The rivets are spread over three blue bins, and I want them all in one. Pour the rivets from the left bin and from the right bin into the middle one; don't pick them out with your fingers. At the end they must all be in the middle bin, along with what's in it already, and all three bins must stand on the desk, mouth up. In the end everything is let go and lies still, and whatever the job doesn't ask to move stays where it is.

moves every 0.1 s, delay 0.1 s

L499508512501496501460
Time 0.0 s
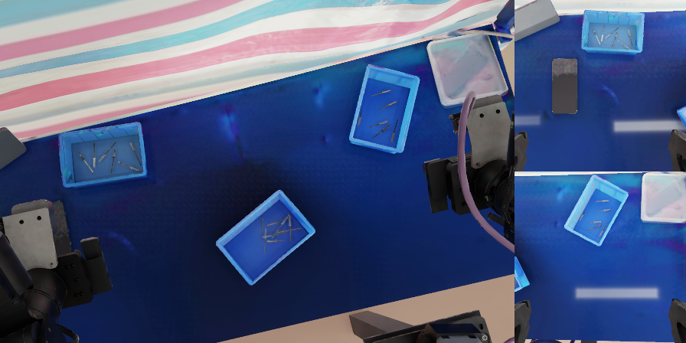C581 R565702290490589544597498526090 L431701260487588546597503522090

L498517525502492502460
L498524535502488502471
L495525541503485503491
L491522542505482504495
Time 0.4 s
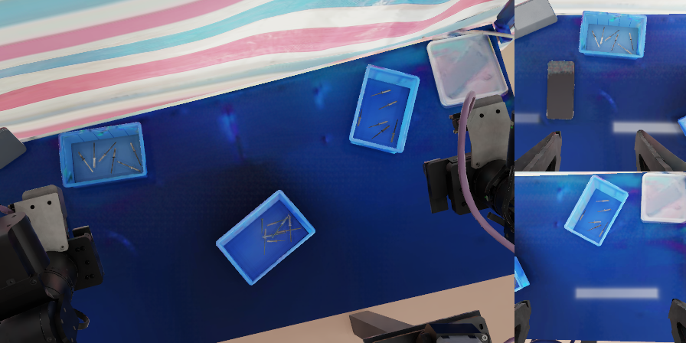C581 R565702290490589544597498526090 L433707266484588545596504527045

L490520542507481504500
L490520541507480504500
L491521542507479505500
L491522540507479505500
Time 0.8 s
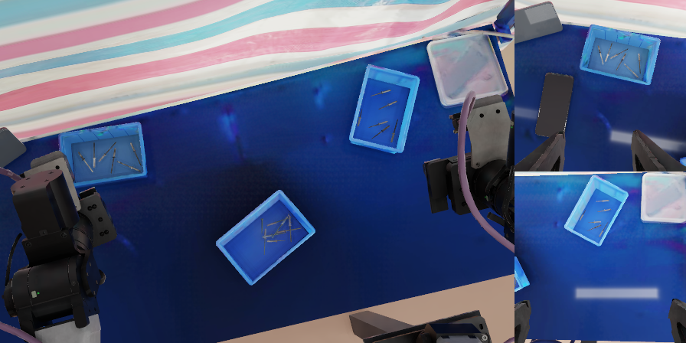C581 R565702290490589544597498526090 L432716278475586544591506541042

L491523539507479505500
L490522538507478505500
L491519535507479505500
L492520535507478506500
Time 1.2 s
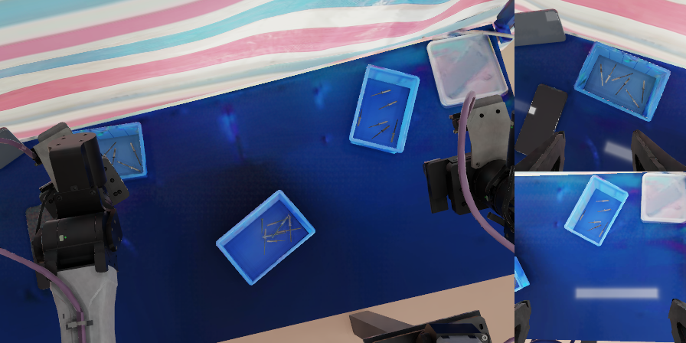C581 R565702290490589544597498526090 L431724288465584541584508554042

L492518536508477506500
L492510531509480506500
L491511531509478506500
L491513531509475507500
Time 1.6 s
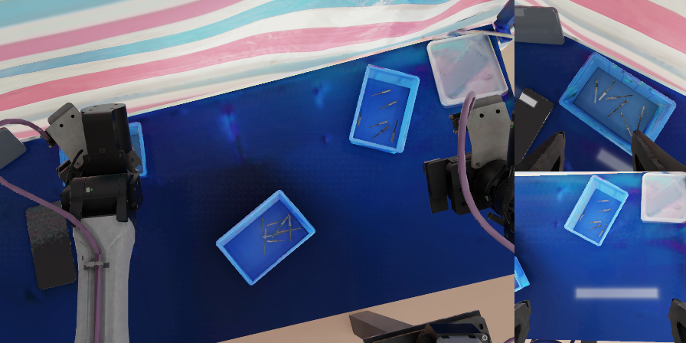C581 R565702290490589544597498526090 L431735298454582535570510570042

L493508525508480506500
L494513521507479506500
L493513518507477507500
L493516521507474508500
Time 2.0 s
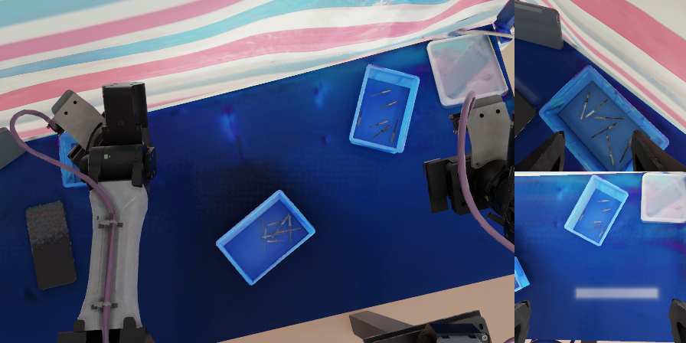C581 R565702290490589544597498526090 L430741307445578530555508583042

L495520515505474508500
L495515505502479506500
L494510499502480506500
L494506497501482506500
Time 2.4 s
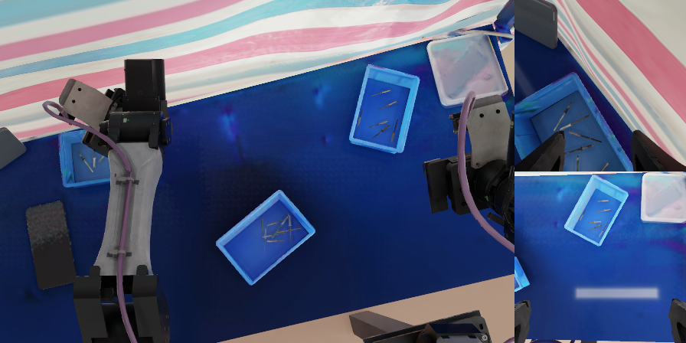C581 R565702290490589544597498526090 L430748314436574522536504593042

L495508497501483506500
L498509495499486506500
L498509492497487506500
L498507492497488506500
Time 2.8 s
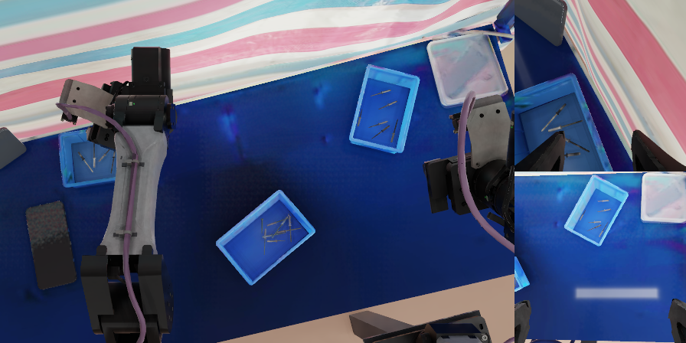C581 R565702290490589544597498526090 L429750316431571516522500598042

L497507492498487506500
L498508490497487506500
L498507490497489505500
L498504489496493505500
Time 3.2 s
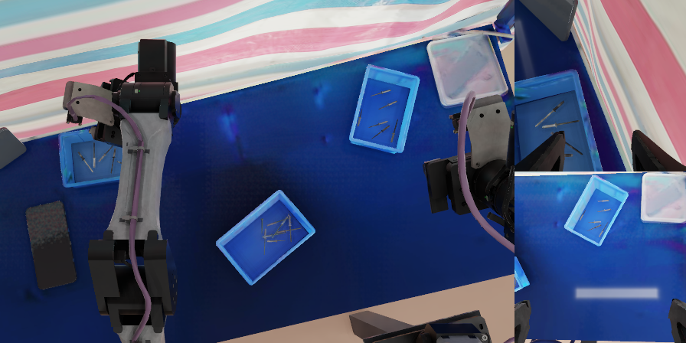C581 R565702290490589544597498526090 L429753317429569509510497599042

L498501489495496505500
L498499490495498504500
L499499492495499504500
L499500492495499504500
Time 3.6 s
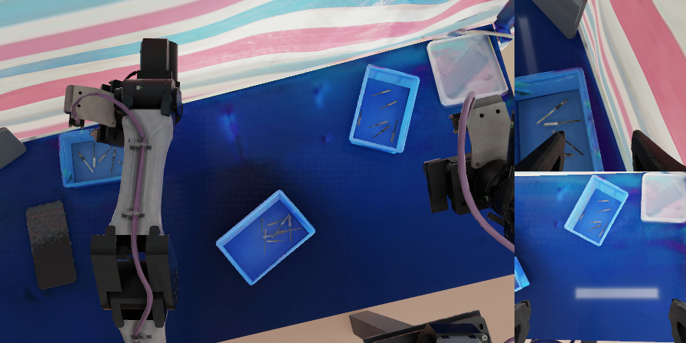C581 R565702290490589544597498526090 L429754316428569507506497600042

L499500492494499504500
L499500493494499504500
L499500493494500504500
L499500493494500504500
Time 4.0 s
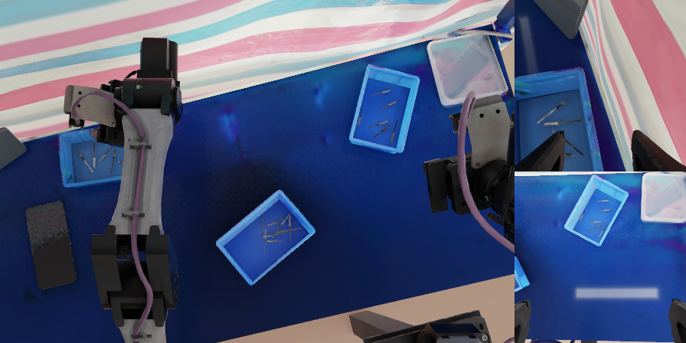C581 R565702290490589544597498526090 L429754317428569506505496600042

L499500492494500504500
L499501492494500504500
L499501492494500504500
L499501492494500504500
L499501492494500504500
L499501492494500504500
L500501493495500503500
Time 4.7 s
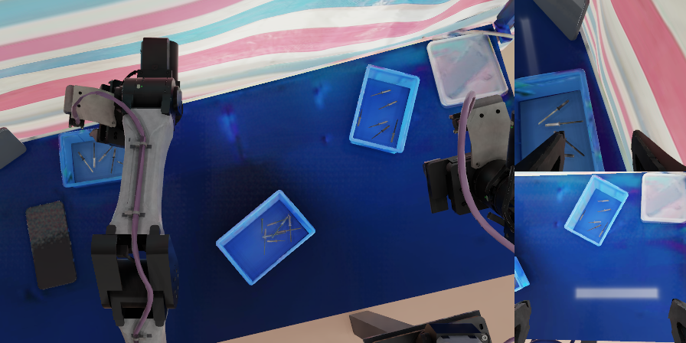C581 R565702290490589544597498526090 L429754316427568505505498600042

L500501495497500502500
L499499498
L499498499
L499499499
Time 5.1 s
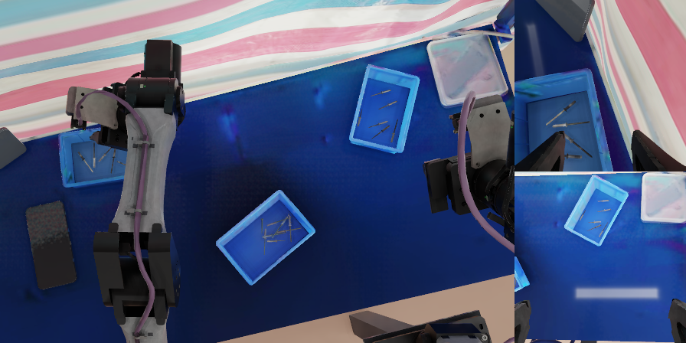C581 R565702290490589544597498526090 L429754315426567503505501600042

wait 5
L493513499
L487526499
L487528500
L486529503
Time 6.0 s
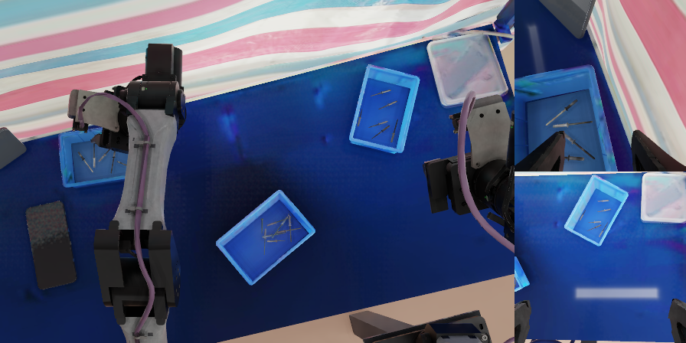C581 R565702290490589544597498526090 L428758314425567503506503600042

L484529505
L485529504
L487528503
L490520504
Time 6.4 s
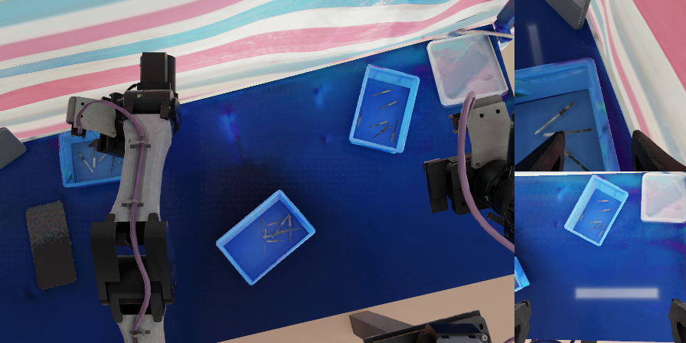C581 R565702290490589544597498526090 L425766314425566503505502600042

L493514504
L494509503501500500460
L494507501500500500460
L494507500499500500481
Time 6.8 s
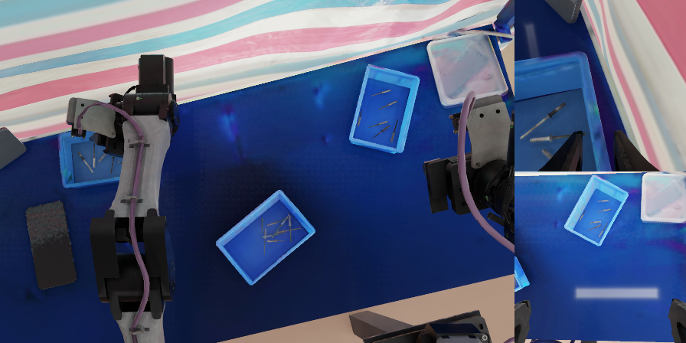C581 R565702290490589544597498526090 L424768315425566504506501600011

L495507499
L495505500
L495504500
L495488500
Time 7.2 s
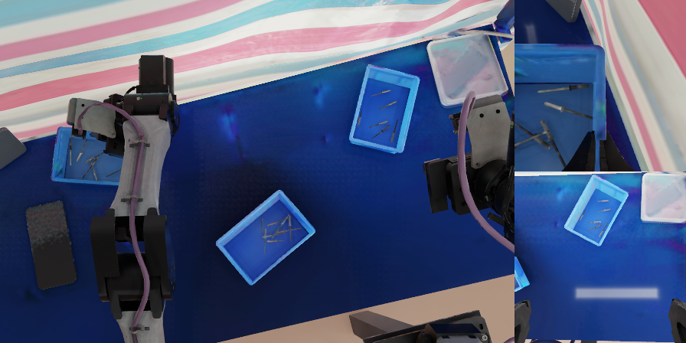C581 R565702290490589544597498526090 L424769315425566503506501600002

L495472500
L495449500
L495429501
L495439499
L495455495
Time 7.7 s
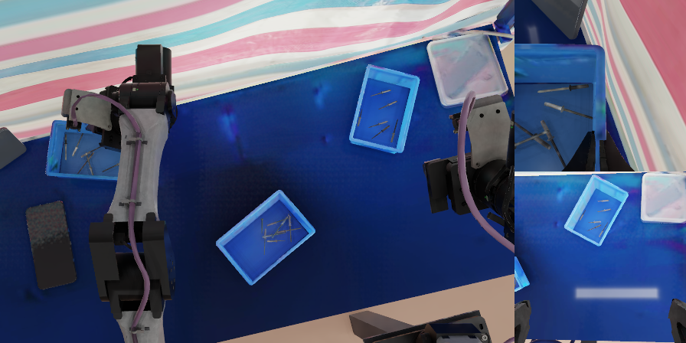C581 R565702290490589544597498526090 L424760316425566503506502600002

L495473492
L495482494
L495483497
L495483499
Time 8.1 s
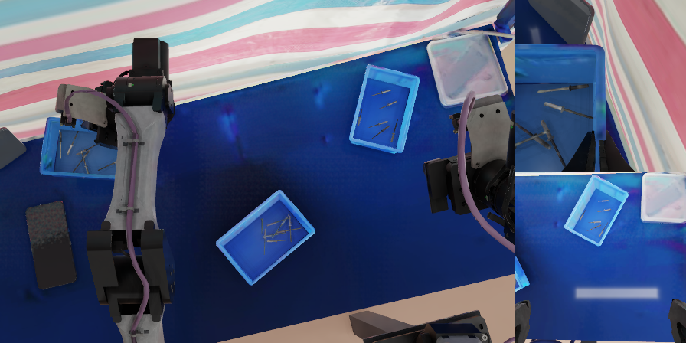C581 R565702290490589544597498526090 L424755315425566502506504600002

L495483500
L495483500503500499499
L495483501503500499499
L495483500503500499499
L495483501503500499499
L495483501503500499499
L495483501503500499499
L495483501504500499499
L495483501504500499499
L496483501504500499499
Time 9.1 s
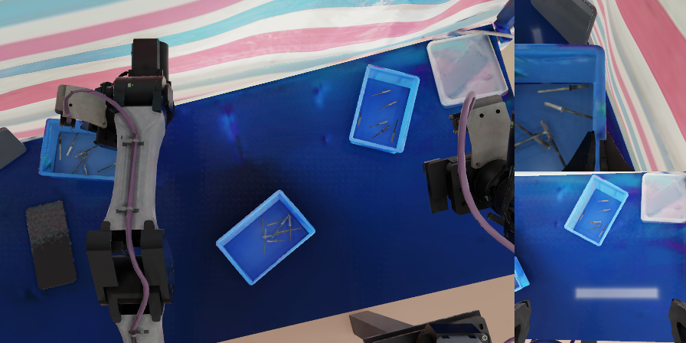C581 R565702290490589544597498526090 L424755315425566501506505600002

L497484501504500499499
L497486501503500499499
L497486501503500499499
L497486501503500499499
L498486501503500499499
L498486501503500499499
L498487502503500499499
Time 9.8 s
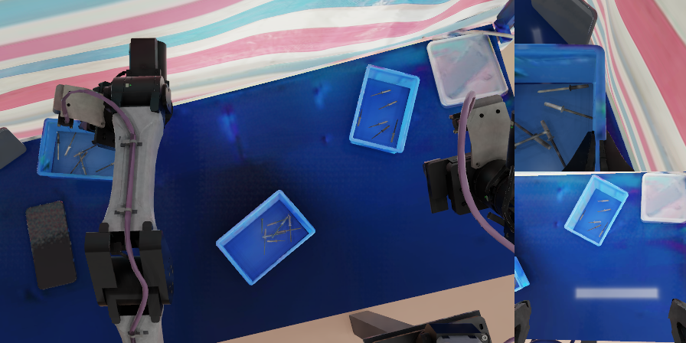C581 R565702290490589544597498526090 L423754314425566501505504600002

L498488502503500499499
L498489501503500499499
L499490501
L499490501
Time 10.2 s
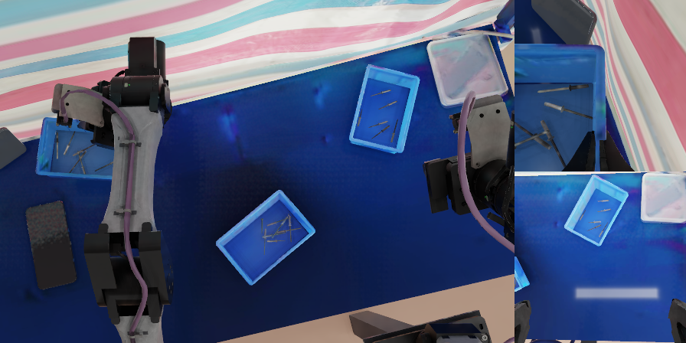C581 R565702290490589544597498526090 L423753315425566502505504600002

L499490501
L499490501
L512485496505502494499
L526480492507504488499
L532480489507505486499
L539481492509506484499
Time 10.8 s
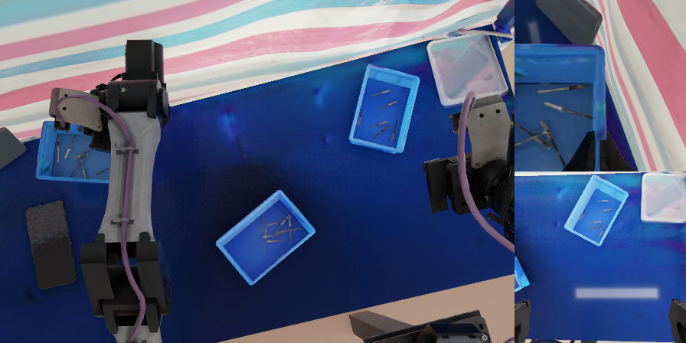C581 R565702290490589544597498526090 L425749312429570504506501600002

L546488493508507483499
L550494491507507482499
L551495491507506481499
L551495490507506481499
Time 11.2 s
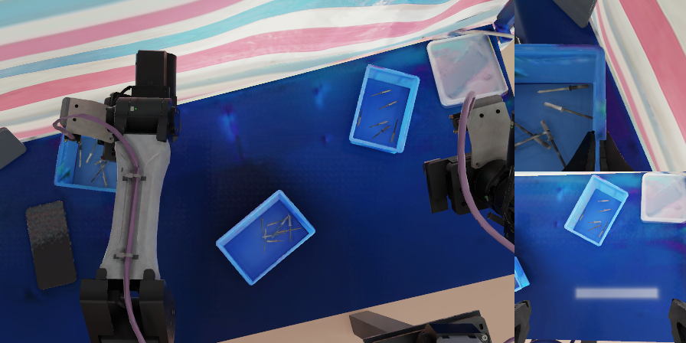C581 R565702290490589544597498526090 L437742308440579513512494599002

L552494490507505481499
L539498494505504485499
L540498493505504485499
L542499491504504485499
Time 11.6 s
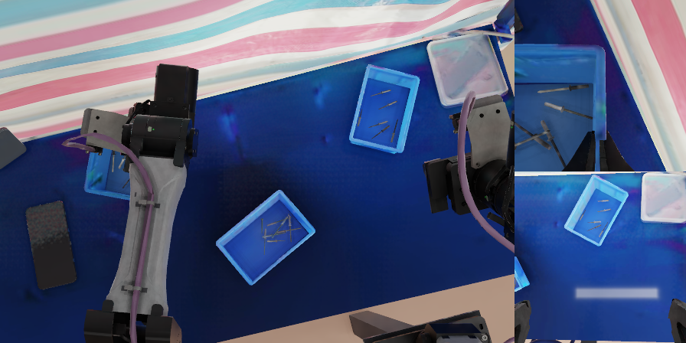C581 R565702290490589544597498526090 L449738305453586520516486598002

L549498487504505483499
L541497492504504486499
L541497491504504485499
L542499490504503484499
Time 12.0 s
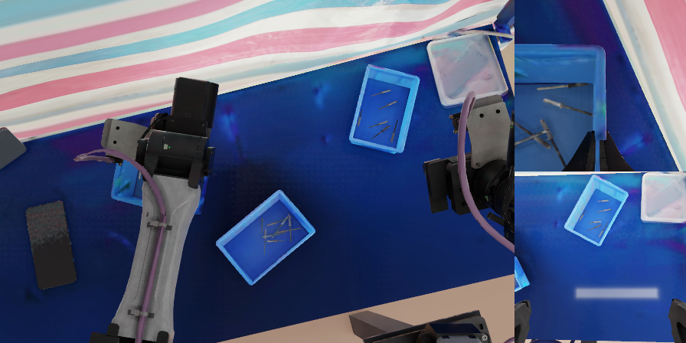C581 R565702290490589544597498526090 L460736301465590525519481596002

L549499487503504483499
L541499491503504486499
L542499491503504485499
L543500489503504483499
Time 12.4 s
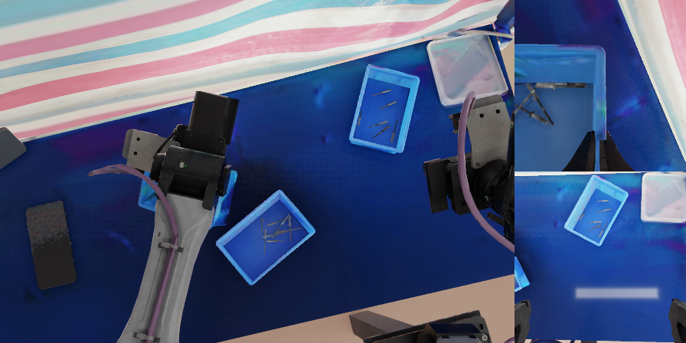C581 R565702290490589544597498526090 L471734297477593528521477595002

L550500487503504481499
L543499492503504484499
L544499493503504483499
L545500492503504482499
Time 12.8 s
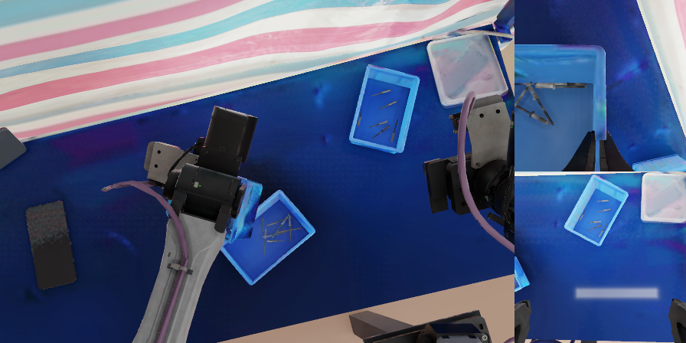C581 R565702290490589544597498526090 L481733292490595530522473594002

L549501488503504480499
L555499487503505478499
L556498488503505475499
L550499491502504477499
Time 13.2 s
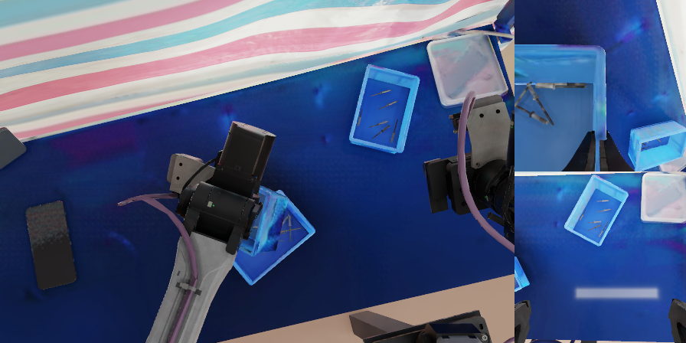C581 R565702290490589544597498526090 L493732287505595531521468592002

L551500490502505475499
L554499490502505472499
L553500489502505469499
L552498490502506467499
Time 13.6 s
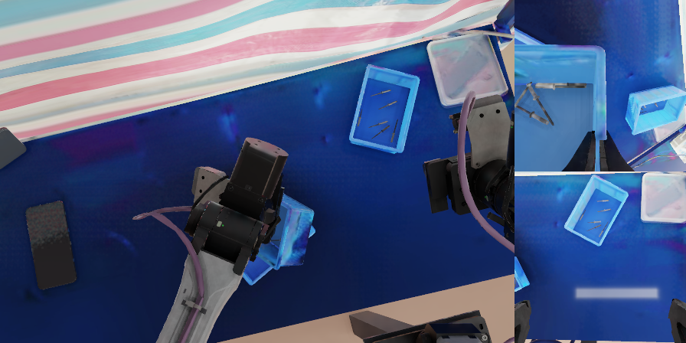C581 R565702290490589544597498526090 L504734283524592531518465592002

L543497494503505466499
L537496497503505465499
L524494501503504464499
L513491506503504464499
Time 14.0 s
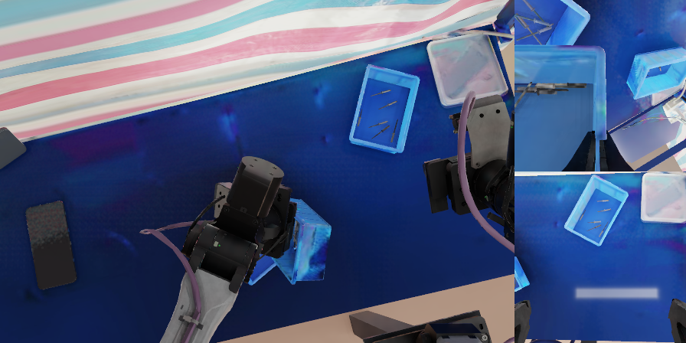C581 R565702290490589544597498526090 L513737278548583529511462592002

L504488509502504464499
L503486507502506464499
L503487505501508464499
L502490502500510464499
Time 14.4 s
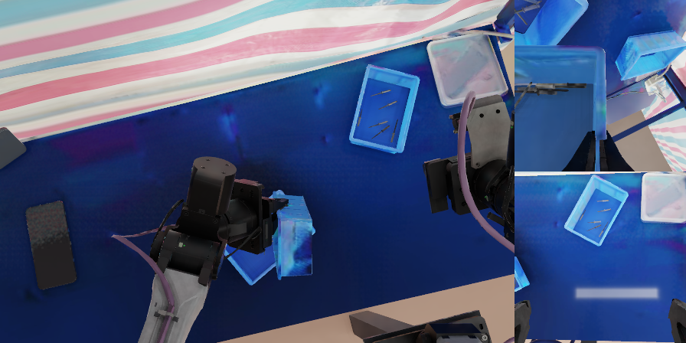C581 R565702290490589544597498526090 L510738280568567529498463593002

L501495502499512464499
L501500501497512466499
L504499498498511473499
L505496497499512475499
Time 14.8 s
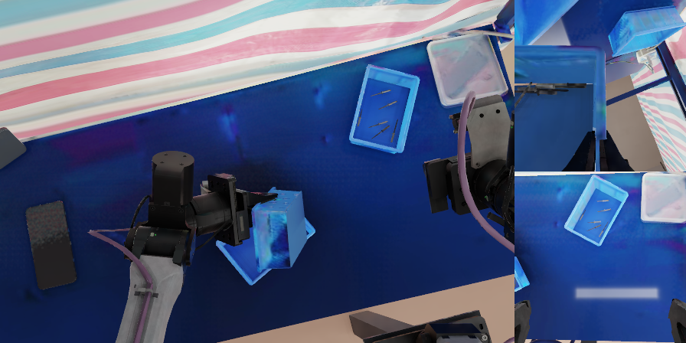C581 R565702290490589544597498526090 L506739282585547525491467594002

L504494497499512476499
L501498497498511477499
L501497497499509481499
L501494497500509481499
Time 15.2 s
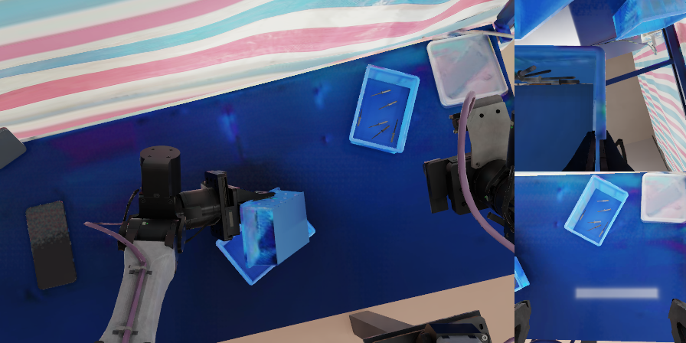C581 R565702290490589544597498526090 L505740283592533519491472596002

L501495497498510481499
L499499497496510480499
L498499498496510481499
L500494497499508484499
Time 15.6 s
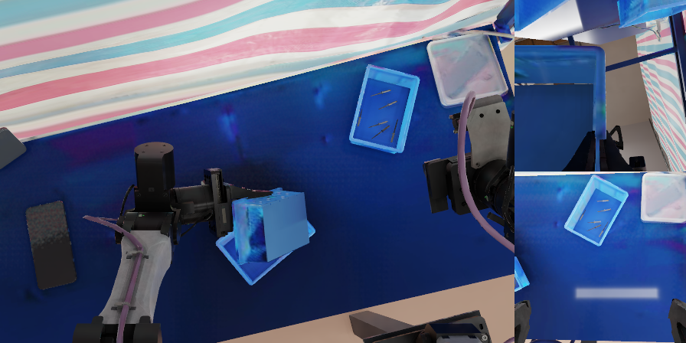C581 R565702290490589544597498526090 L504741283597522514492476597002

L501491497501507487499
L502491496502506490499
L502494495500505492499
L501496495500504492499
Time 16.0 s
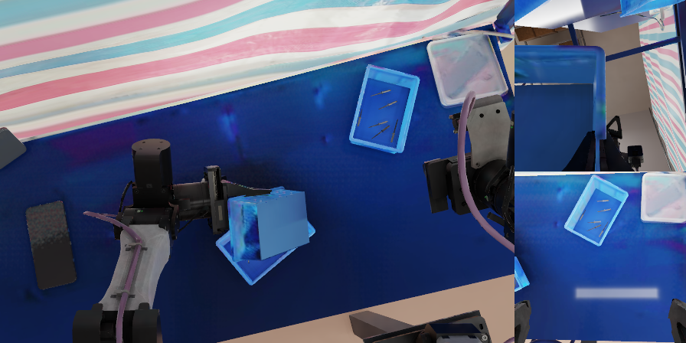C581 R565702290490589544597498526090 L504740283598517511493476597002

L501496495500504493499
L501497495500504493499
L501498493499505493499
L501498493499505493499
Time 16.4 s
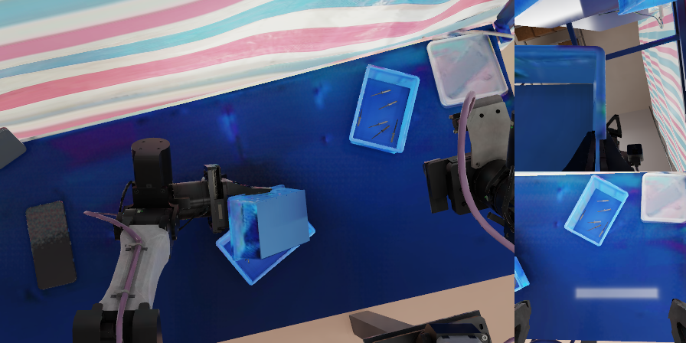C581 R565702290490589544597498526090 L504740284598516512493475597002

L501498493498505493499
L501498494499504493499
L501498495499504493499
L501497495499504493499
